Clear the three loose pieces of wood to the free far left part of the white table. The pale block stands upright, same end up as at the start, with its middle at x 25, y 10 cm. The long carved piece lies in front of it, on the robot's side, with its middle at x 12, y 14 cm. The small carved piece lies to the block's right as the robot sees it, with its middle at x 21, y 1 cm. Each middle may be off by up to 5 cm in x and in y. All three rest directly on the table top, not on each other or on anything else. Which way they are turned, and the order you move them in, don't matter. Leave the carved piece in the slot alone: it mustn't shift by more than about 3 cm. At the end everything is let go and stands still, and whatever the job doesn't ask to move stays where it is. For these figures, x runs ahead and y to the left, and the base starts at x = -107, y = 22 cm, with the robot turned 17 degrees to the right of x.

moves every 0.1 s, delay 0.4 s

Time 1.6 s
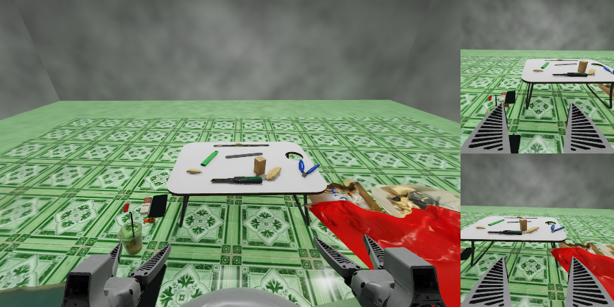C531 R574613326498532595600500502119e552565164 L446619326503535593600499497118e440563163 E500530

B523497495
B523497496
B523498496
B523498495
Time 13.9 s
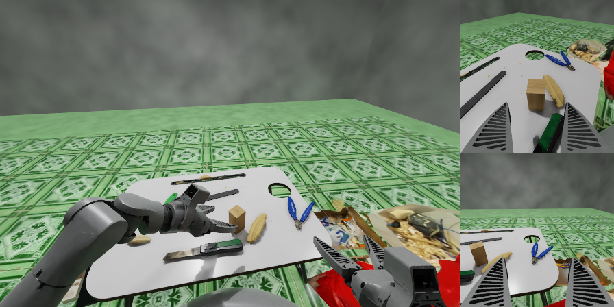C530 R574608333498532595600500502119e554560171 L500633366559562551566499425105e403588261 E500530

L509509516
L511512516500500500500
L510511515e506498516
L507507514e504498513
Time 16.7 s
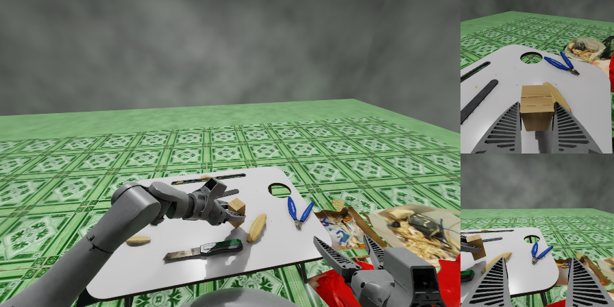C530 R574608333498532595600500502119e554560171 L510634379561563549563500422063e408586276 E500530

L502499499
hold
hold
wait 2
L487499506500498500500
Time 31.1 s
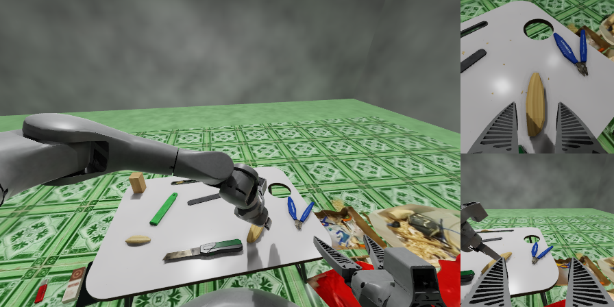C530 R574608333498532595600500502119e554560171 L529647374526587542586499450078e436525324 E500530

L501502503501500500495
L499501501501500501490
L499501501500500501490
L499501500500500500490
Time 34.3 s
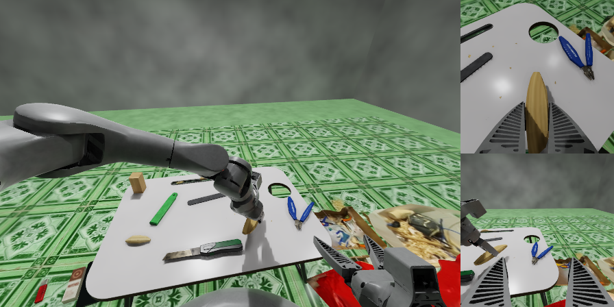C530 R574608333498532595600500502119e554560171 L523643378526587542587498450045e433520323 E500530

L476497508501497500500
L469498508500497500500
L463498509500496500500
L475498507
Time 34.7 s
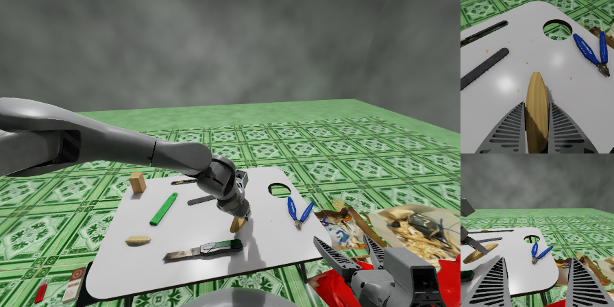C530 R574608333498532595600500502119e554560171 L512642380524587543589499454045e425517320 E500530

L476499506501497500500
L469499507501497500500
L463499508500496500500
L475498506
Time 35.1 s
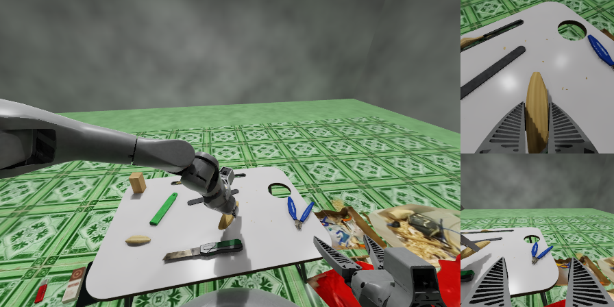C530 R574608333498532595600500502119e554560171 L500641382522587544591499458045e418516317 E500530

L475499506500497500500
L468500507501496500500
L462500508501496501500
L475500505
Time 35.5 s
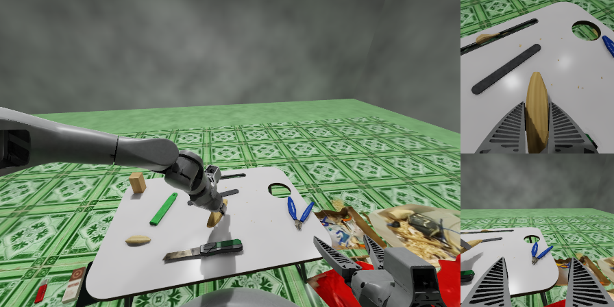C530 R574608333498532595600500502119e554560171 L489641384520587545592498462045e411515313 E500530

L475499506500497500500
L467500507500496500500
L461500509500495501500
L474500506500496501500e488505490
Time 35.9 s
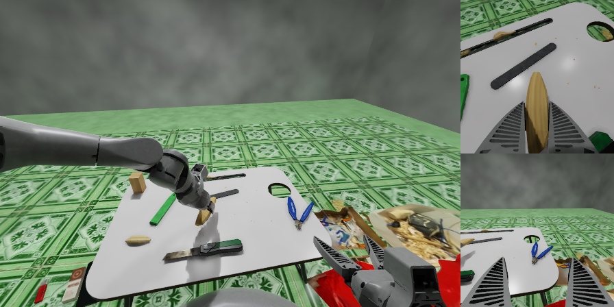C530 R574608333498532595600500502119e554560171 L478641386518587546594499466045e406515309 E500530

L474500506501497500500e487506489
L466504504500496500500
L460503506500495500500
L474500506500497500500
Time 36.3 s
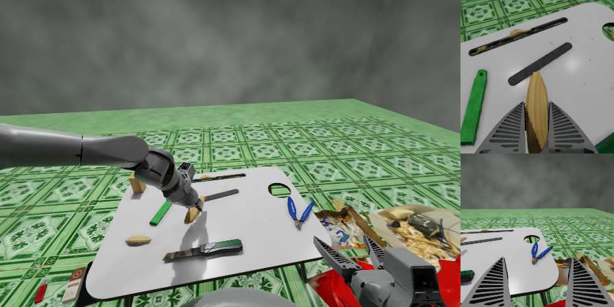C530 R574608333498532595600500502119e554560171 L466639389515587547596499471045e401515304 E500530

L473501505500497501500
L468500507500496501500
L461500508500495501500
L474500505501497500500e492505491
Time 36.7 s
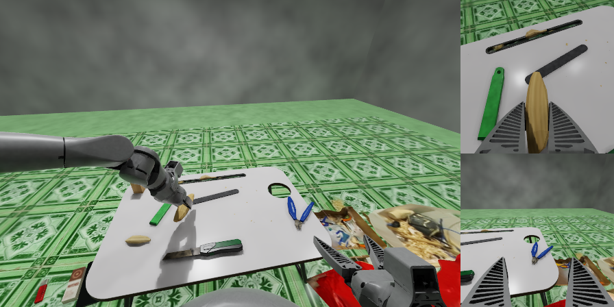C530 R574608333498532595600500502119e554560171 L454640391513587547597498476045e397516300 E500530

L474501505501497500500e492506491
L467504504499496500500
L460503505499495501500
L474500505
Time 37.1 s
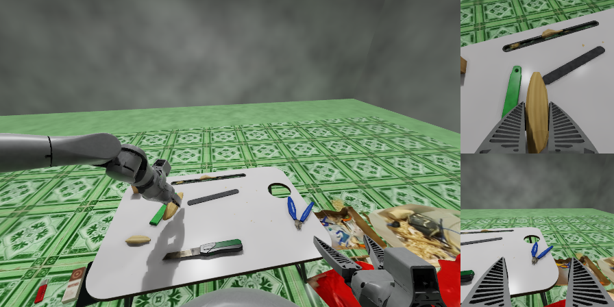C530 R574608333498532595600500502119e554560171 L443639394510587549598499481045e394516297 E500530

L475500506501498500500
L468500507500497500500
L460500507500495501500
L474500505500497501500
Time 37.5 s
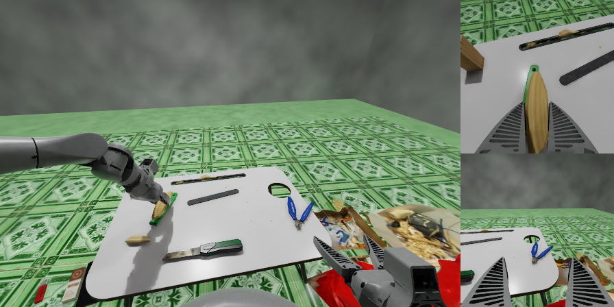C530 R574608333498532595600500502119e554560171 L431640395508587548599499487045e392517294 E500530

L474501504500498501500
L467501506500497501500
L460501507500496501500
L474501504e497504497
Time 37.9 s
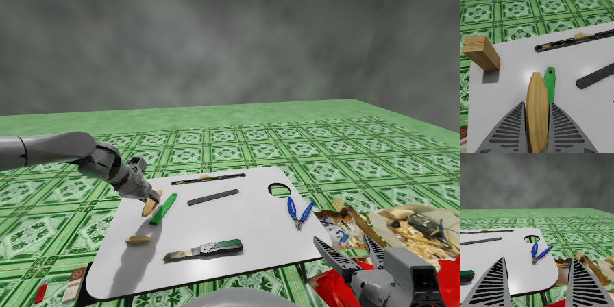C530 R574608333498532595600500502119e554560171 L420640398506587549600499491045e391517293 E500530

L474505503500498500500e498506498
L468513501499497500500
L464513502499496501500
L477509503
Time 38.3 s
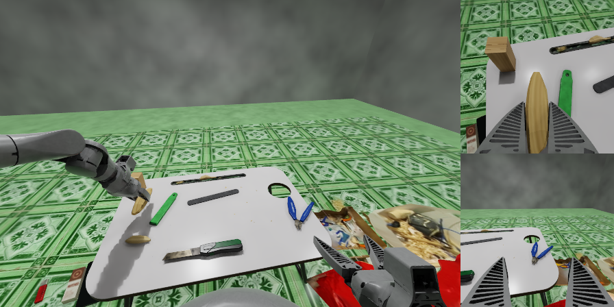C530 R574608333498532595600500502119e554560171 L408639401503587550600499495045e391517292 E500530

L487514501
L493518501
L495519501
L496515501
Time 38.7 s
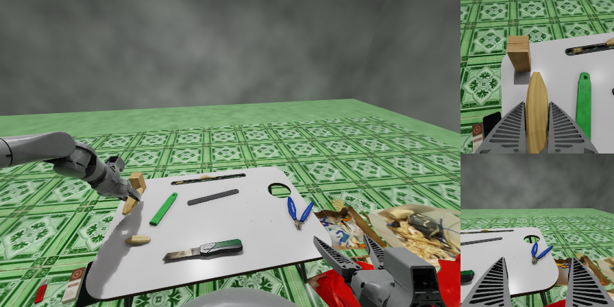C530 R574608333498532595600500502119e554560171 L397642402502587549600498499045e391519293 E500530

L496513500
L496510501
L497509501
L498507501
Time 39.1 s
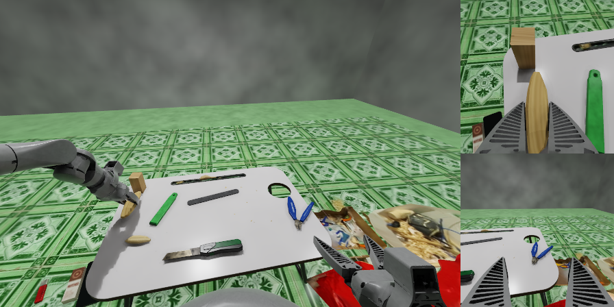C530 R574608333498532595600500502119e554560171 L395649403502587549600498499045e392521295 E500530

L498507500
L497507500
L497507500
L498505501
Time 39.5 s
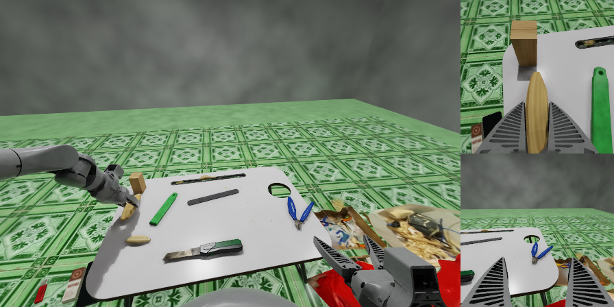C530 R574608333498532595600500502119e554560171 L395652403502587549600498499045e393523296 E500530

L498503501500500501531
L498502501500500501531
L499502500501500500519
hold
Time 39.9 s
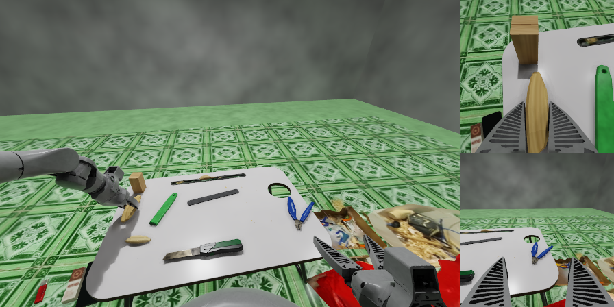C530 R574608333498532595600500502119e554560171 L394654403502587549600499499045e393524297 E500530

L499502499
L499501500
hold
hold
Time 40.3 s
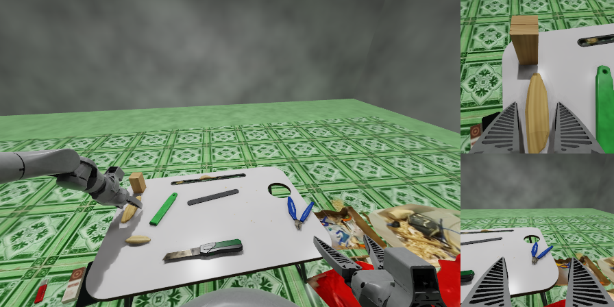C530 R574608333498532595600500502119e554560171 L394654403502587549600499499074e393524297 E500530

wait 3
L500486492
L500472485
L500468482500507500500
L502470482500513500500
L502479482500516500500
L504485483500517500500
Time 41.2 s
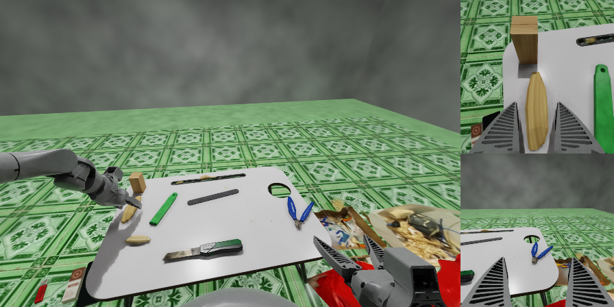C530 R574608333498532595600500502119e554560171 L394650400502587549600499498074e391522293 E500530

L505490483500518500496
L506491484500518499500
L506492485500518499494
L506493486500518500500
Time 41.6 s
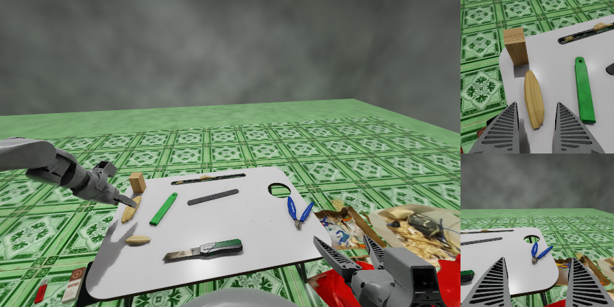C530 R574608333498532595600500502119e554560171 L396641392512587548597500475074e386518284 E500530

L506494487501519500495
L506494488501519499500
L506495487501518499494
L506496488501518500500
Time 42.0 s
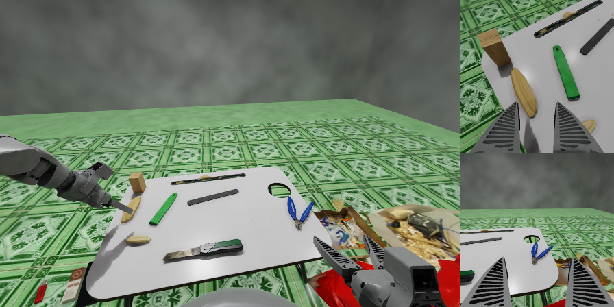C530 R574608333498532595600500502119e554560171 L398639384525588541586499450068e384517280 E500530

L506497487500519500500
L506498487500519500500
L507499487500519500500
L508499487500519500500
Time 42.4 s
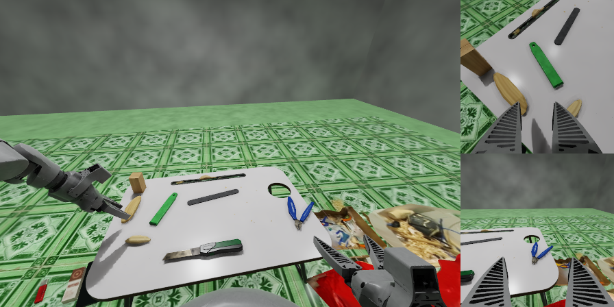C530 R574608333498532595600500502119e554560171 L401638378536587533569499428060e384518279 E500530

L508500486501519500500
L508501485501519500500
L508502485500518500500
L508502488500516500500
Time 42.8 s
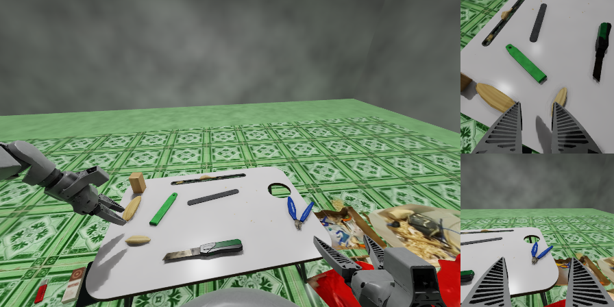C530 R574608333498532595600500502119e554560171 L403637372544587521546498411060e385519282 E500530

L507502491500512500500
L506503494500509500500
L505504496500507500500
L504504498500506500500
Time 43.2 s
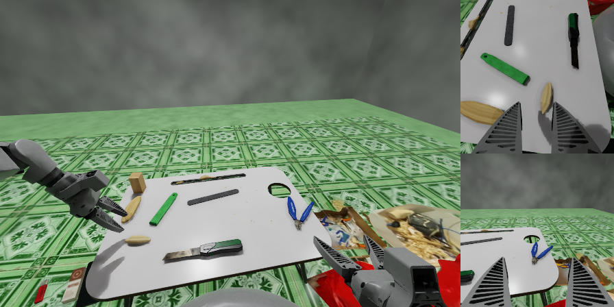C530 R574608333498532595600500502119e554560171 L406638365548587510522499402060e387520286 E500530

L504503498500505500500
L504502499501505500500
L504502499501505500500e507496511
L504502498500505500500e508496512
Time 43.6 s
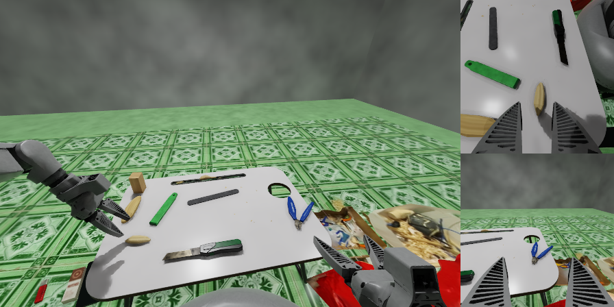C530 R574608333498532595600500502119e554560171 L407639363549587504511498401060e388521289 E500530

L505493508502503500500
L504495506
L502497503
L501498503
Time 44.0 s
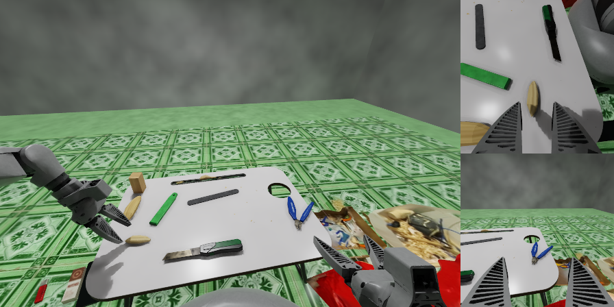C530 R574608333498532595600500502119e554560171 L408642360548588500504498400060e390521292 E500530

L501498502
L501498502
L501499502
hold
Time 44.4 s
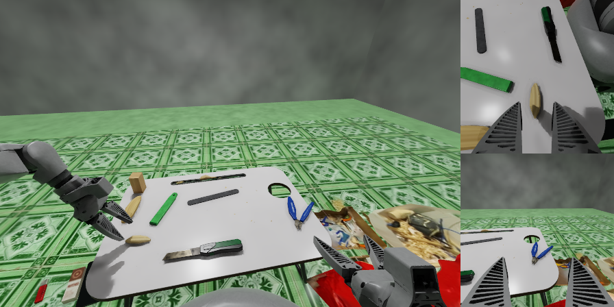C530 R574608333498532595600500502119e554560171 L409641361549587500503499400060e391521294 E500530

hold
L506510502
L512522502
L514528499500500499500
L514529497
L511524497
L509518497
L505509498500500500495
L502504498500500500495
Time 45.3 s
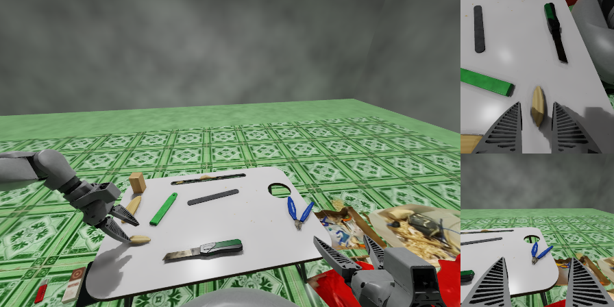C530 R574608333498532595600500502119e554560171 L414650363549587502504500400060e393524296 E500530

L500501498499500500490
L499501498499500500490
L500501499500500500490
L500501499500500500490
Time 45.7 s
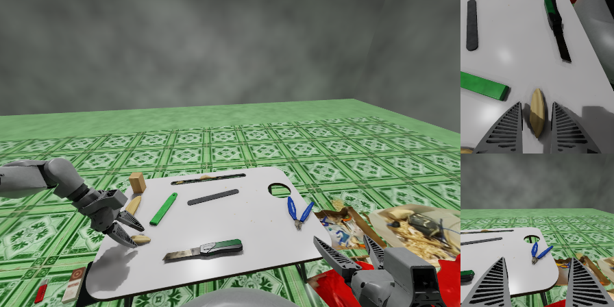C530 R574608333498532595600500502119e554560171 L416654363550587502504500400056e394527298 E500530

L499501499500500500490
L499501499500500500490
L500500499500500500490
L500500499500500500490
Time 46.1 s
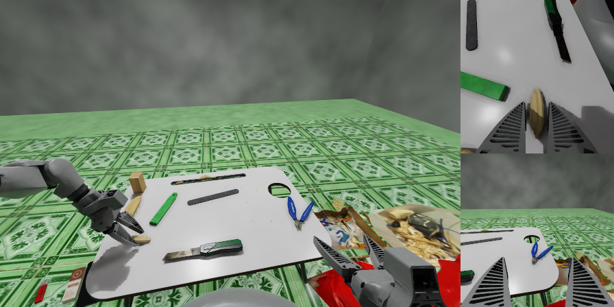C530 R574608333498532595600500502119e554560171 L416654363550587501504499400038e394527298 E500530

L500500500500500500490
L500500500500500500490
L500500500500500500495
L500500500500500500495
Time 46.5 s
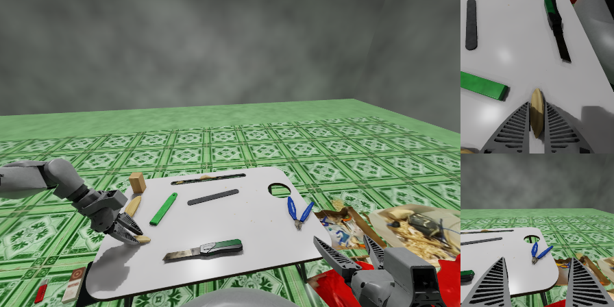C530 R574608333498532595600500502119e554560171 L416654362550587501504499400026e394527298 E500530

L500492500500500500495
L500483500500500500505
L499473501
L499466501
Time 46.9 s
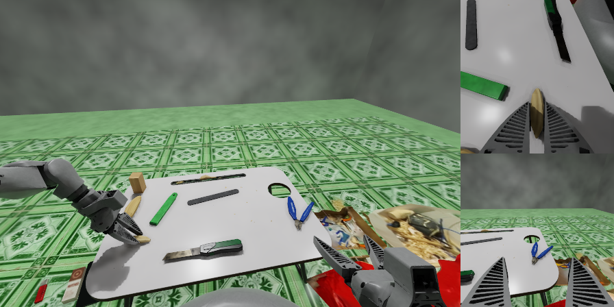C530 R574608333498532595600500502119e554560171 L416654362550587501504499400025e393526297 E500530

L499478502
L499492502
hold
hold
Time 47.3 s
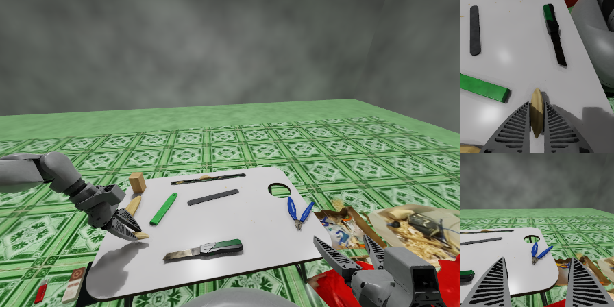C530 R574608333498532595600500502119e554560171 L416645362550587501504499400025e392523294 E500530

hold
L498498513500493500500
L498496527500487499500
L500494536501483497500
L499496537501482497500
L498497534500481497500
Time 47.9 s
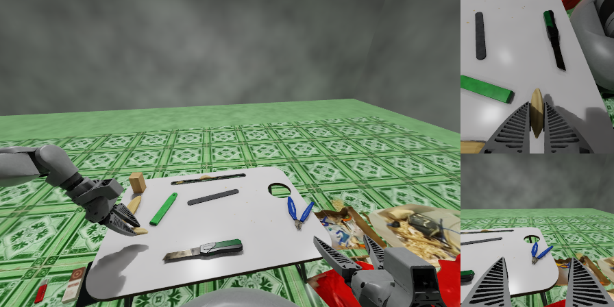C530 R574608333498532595600500502119e554560171 L416643364549587503508499400025e391520293 E500530

L499497532501481497500
L498498531501481497500
L499497530501481497500
L499498529502481497500
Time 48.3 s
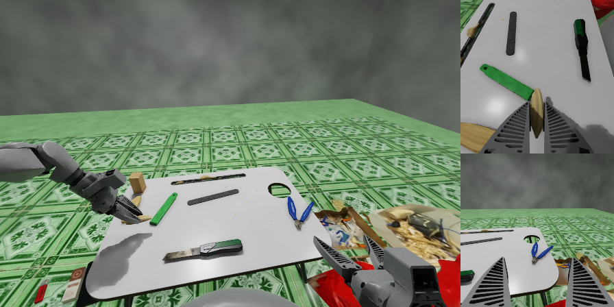C530 R574608333498532595600500502119e554560171 L415641379550585517533499406025e392520295 E500530

L500498527502481497500
L499498527502481497500
L500498527502481498500
L499499527502481498500
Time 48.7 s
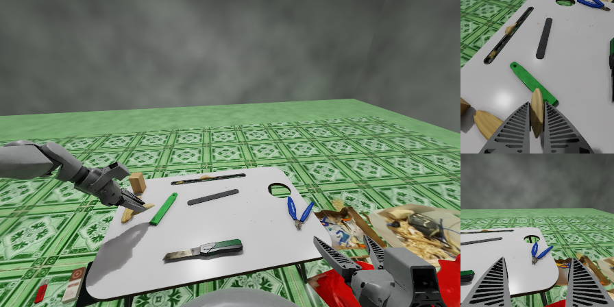C530 R574608333498532595600500502119e554560171 L415640392547582533557500418025e392520295 E500530

L500500526502481497500
L500501526502482498500
L501501526502482498500
L501500528502482498500
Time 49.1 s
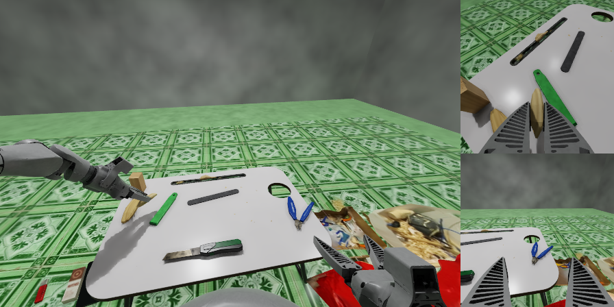C530 R574608333498532595600500502119e554560171 L414639404538579548578500438025e392520295 E500530

L501501528502482499500
L501502530502482499500e509512512
L501503531502482499500e512515515
L500515527501482499500
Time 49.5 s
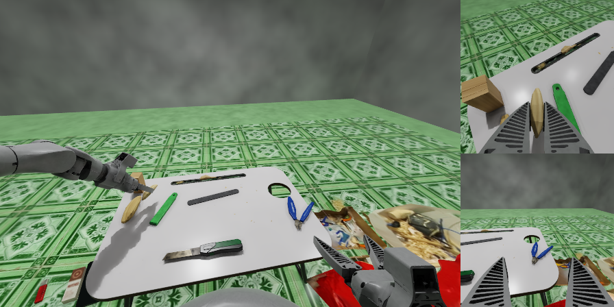C530 R574608333498532595600500502119e554560171 L413639417525576560592500462025e394521297 E500530

L501517526501484499500
L503510522502489499500
L504514513501495500500
L503517507
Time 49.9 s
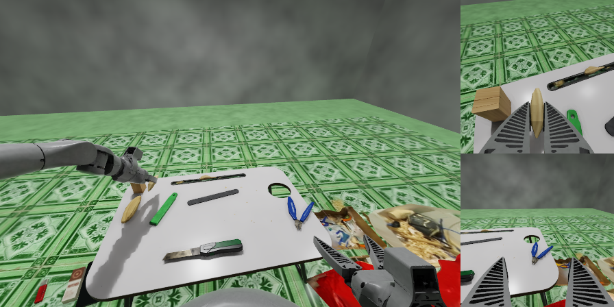C530 R574608333498532595600500502119e554560171 L411639430508574567599500488025e398525303 E500530

L503517505
L502514504
L501511504
L501509503
